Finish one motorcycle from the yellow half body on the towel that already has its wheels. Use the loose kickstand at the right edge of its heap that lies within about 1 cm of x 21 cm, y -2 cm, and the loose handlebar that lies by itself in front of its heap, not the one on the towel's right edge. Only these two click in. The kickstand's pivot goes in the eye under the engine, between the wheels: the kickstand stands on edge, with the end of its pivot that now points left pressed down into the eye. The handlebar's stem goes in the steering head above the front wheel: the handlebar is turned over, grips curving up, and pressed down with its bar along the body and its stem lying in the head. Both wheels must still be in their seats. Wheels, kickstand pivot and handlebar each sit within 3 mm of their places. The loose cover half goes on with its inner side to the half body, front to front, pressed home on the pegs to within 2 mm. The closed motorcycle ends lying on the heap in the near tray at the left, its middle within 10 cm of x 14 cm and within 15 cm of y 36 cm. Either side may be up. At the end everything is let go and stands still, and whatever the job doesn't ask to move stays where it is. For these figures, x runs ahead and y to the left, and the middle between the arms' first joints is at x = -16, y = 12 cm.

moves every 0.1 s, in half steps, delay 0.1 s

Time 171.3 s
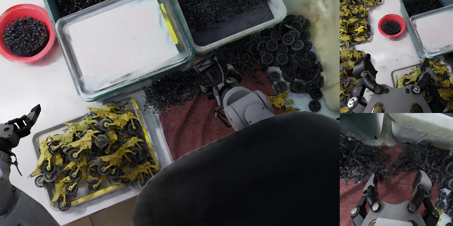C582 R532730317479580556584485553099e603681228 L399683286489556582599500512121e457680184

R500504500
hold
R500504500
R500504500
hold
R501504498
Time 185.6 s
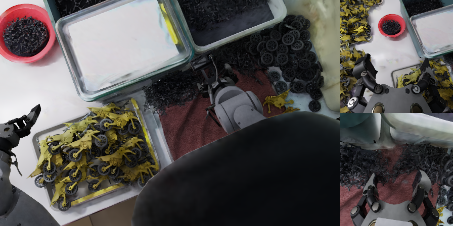C582 R531729318486580558588483545099e598683229 L399683286489556582599500512121e457680184

R501502496497504501500
R501502496497504501500
R502502494497506501500
R501502496
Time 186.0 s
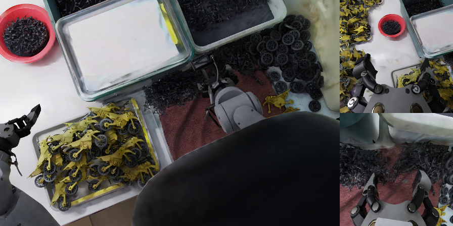C582 R531729317487581558589484542099e597683228 L399683286489556582599500512121e457680184

hold
hold
hold
R503496499
R503490499
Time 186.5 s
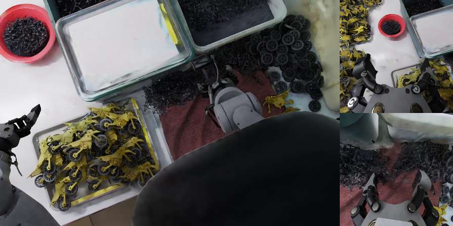C582 R531729317487581558589484542099e597683227 L399683286489556582599500512121e457680184

R510486497499500502500
R516486497499498504500
R520492498
R519498500500500500500
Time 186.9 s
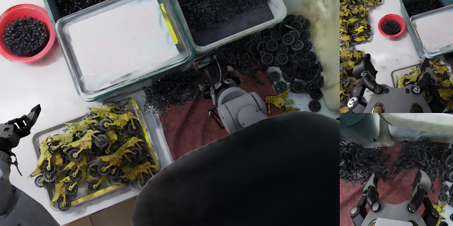C582 R533728315485582555589487543099e599682226 L399683286489556582599500512121e457680184

R514498503501500503500
R508492509
R506490508
R501488511
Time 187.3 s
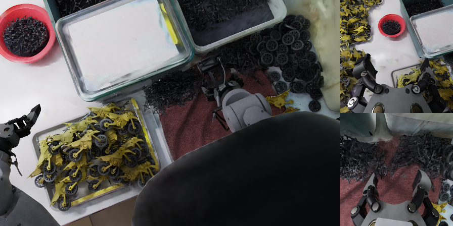C582 R534729314484582554589488544099e601682225 L399683286489556582599500512121e457680184

R502490511
R502490511
R502490511
R501492509
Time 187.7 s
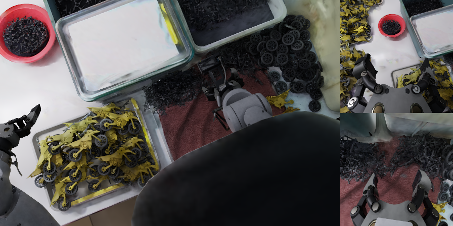C582 R534729314484582555589488544099e601682225 L399683286489556582599500512121e457680184

R500494506
R501496504
hold
hold
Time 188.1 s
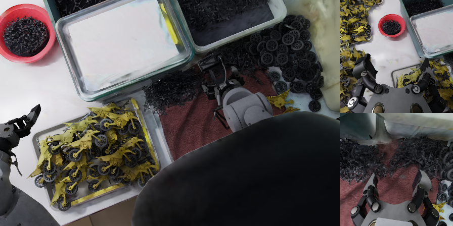C582 R535728315484581556589488543099e602682226 L399683286489556582599500512121e457680184

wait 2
R497498503505492497500
R491494508508486494500
R489496507511484493500
R489494507510484495500
R492498506508482494500
